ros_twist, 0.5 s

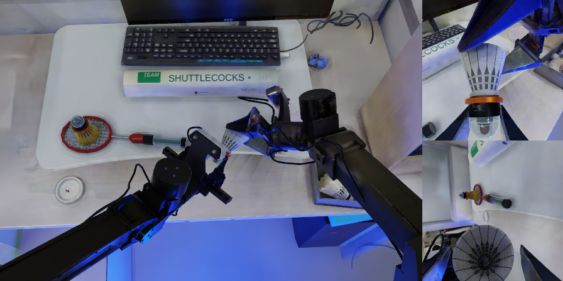R 372 -67 187, 31 84 -44, -3 -46 -89, 74. L 329 -21 170, 66 -61 -43, -68 -73 0, 32. Camera 14 5 909, 43 -2 -90, -5 -100 -1

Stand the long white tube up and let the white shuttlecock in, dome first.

right_twist: {linear: {x: 0.001, y: -0.001, z: 0.000}, angular: {x: 0.00, y: 0.00, z: 0.00}}
right_gripper: {position: 0.075}
left_twist: {linear: {x: 0.000, y: 0.000, z: 0.000}, angular: {x: 0.00, y: 0.00, z: 0.00}}
left_gripper: {position: 0.000}
